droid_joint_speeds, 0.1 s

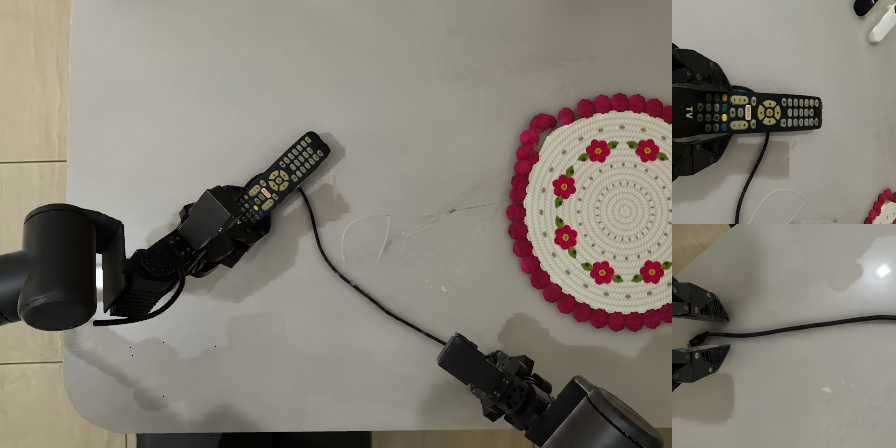R joints -72 -111 120 -143 -33 53 14, 117 -424 13, 0 -1 -100, 81 -59 1, 28. L joints -49 33 -83 -112 80 41 41, 370 -63 25, 42 -46 -78, -73 -68 1, 48. Camera 305 -158 902, 4 -4 -100, -1 -100 4

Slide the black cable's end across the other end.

[0.00, 0.00, 0.00, 0.00, 0.00, 0.00, 0.00, 0.74, 0.01, -0.01, -0.02, 0.03, -0.04, -0.02, -0.03, 0.96]
